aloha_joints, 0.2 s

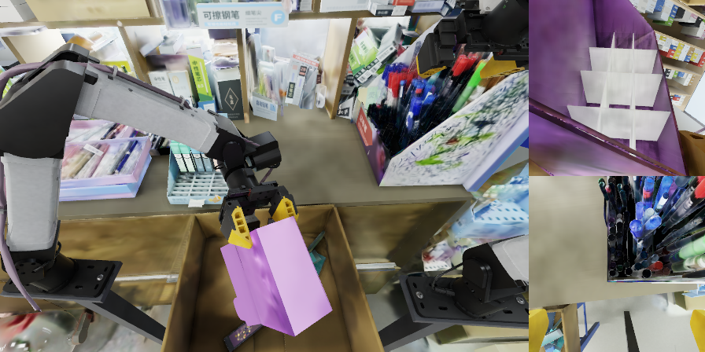R joints 15 77 99 -83 8 14, 277 -349 328, 51 0 -86, -1 -100 0, 94. L joints -62 123 83 -45 85 -113, 41 -29 152, -87 -48 -9, 48 -82 -30, 74. Camera -157 -43 499, 69 6 -72, 6 -100 -2
[-1.082, 2.140, 1.444, -0.788, 1.482, -1.969, 0.78, 0.260, 1.336, 1.727, -1.448, 0.138, 0.240, 1.00]

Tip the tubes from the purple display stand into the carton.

[-1.107, 1.863, 1.204, -0.536, 1.435, -1.750, 0.71, 0.260, 1.336, 1.727, -1.448, 0.138, 0.240, 1.00]
